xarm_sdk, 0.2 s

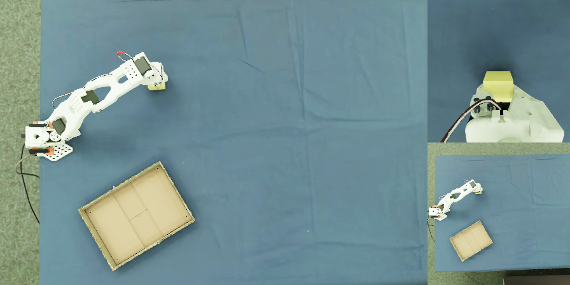R 234 140 22, 1 1 -100, -100 -7 -1, 33. Camera 344 -118 1221, 3 8 -100, 100 -2 2
arm.set_servo_cartesian([234.4, 139.6, 22.1, -179.2, 0.4, -86.0])
arm.set_gripper_position(250)

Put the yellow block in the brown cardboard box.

arm.set_servo_cartesian([234.5, 139.3, 33.1, -178.1, 1.0, -86.0])
arm.set_gripper_position(168)
